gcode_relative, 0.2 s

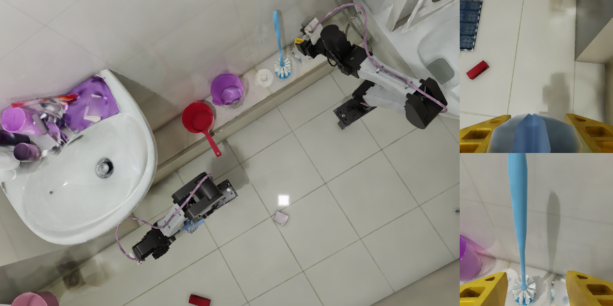R 304 -274 423, 84 21 -49, 25 -97 0, 44. L -33 632 307, -7 60 -80, 100 10 -1, 38. Camera -105 62 1665, 16 8 -98, -53 -83 -16

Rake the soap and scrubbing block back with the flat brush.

T1 G91 G1 X0.0 Y0.0 Z0.0 A0.0 B0.0 C0.0 S44.7
T2 G91 G1 X-25.0 Y15.4 Z-2.7 A0.6 B-0.1 C4.0 S0.0
